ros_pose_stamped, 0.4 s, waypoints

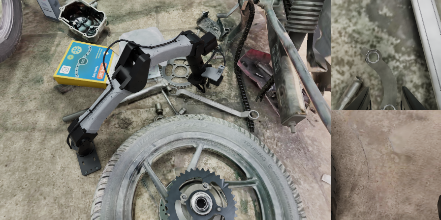R 277 -443 300, 47 1 -88, 1 -100 -1, 98. L 543 442 36, 27 -36 -89, -84 -54 -3, 31. Camera 152 13 771, 22 46 -86, 91 -42 0
right_pose: {position: {x: 0.2767, y: -0.4431, z: 0.3002}, orientation: {x: -0.970, y: -0.005, z: -0.244, w: 0.006}}
right_gripper: {position: 0.0982}
left_pose: {position: {x: 0.5431, y: 0.4424, z: 0.0358}, orientation: {x: 0.851, y: -0.472, z: 0.211, w: 0.097}}
left_gripper: {position: 0.0308}

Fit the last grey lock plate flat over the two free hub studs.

right_pose: {position: {x: 0.2767, y: -0.4430, z: 0.3004}, orientation: {x: -0.970, y: -0.005, z: -0.244, w: 0.006}}
left_pose: {position: {x: 0.5372, y: 0.4438, z: 0.0007}, orientation: {x: 0.859, y: -0.463, z: 0.186, w: 0.119}}
left_gripper: {position: 0.0314}
